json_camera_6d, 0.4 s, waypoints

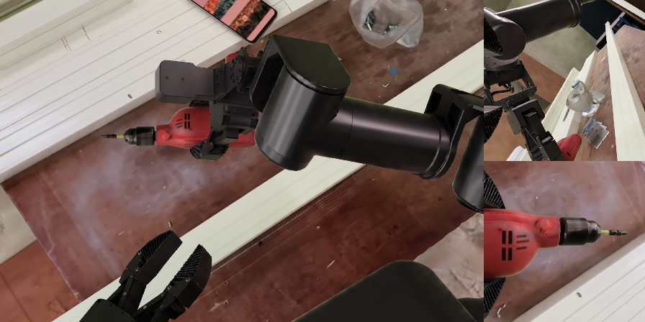R -68 -51 1058, -42 23 88, -3 -97 24, 64. L -69 110 836, 59 -74 33, -67 -22 71, 52. Camera 1114, 0 -21 -98
{"right": {"position": [-0.068, -0.051, 1.058], "rotation": [-0.906, -0.073, -0.418, -0.032, -0.970, 0.240], "gripper": 0.064}, "left": {"position": [-0.069, 0.110, 0.836], "rotation": [0.450, 0.638, 0.625, -0.672, -0.219, 0.708], "gripper": 0.052}}

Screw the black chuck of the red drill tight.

{"right": {"position": [-0.067, -0.038, 1.117], "rotation": [-0.908, -0.111, -0.403, 0.004, -0.966, 0.257], "gripper": 0.024}, "left": {"position": [-0.068, 0.110, 0.836], "rotation": [0.451, 0.638, 0.625, -0.671, -0.220, 0.708], "gripper": 0.052}}
